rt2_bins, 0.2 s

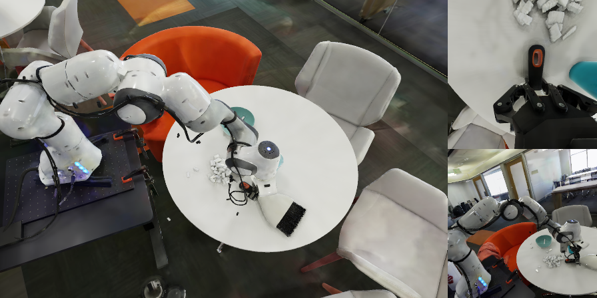R 616 -313 17, 0 0 -100, 85 53 0, 37. Camera 296 -700 1062, 22 52 -83, 93 -36 2

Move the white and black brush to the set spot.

0 127 128 131 128 128 128 255
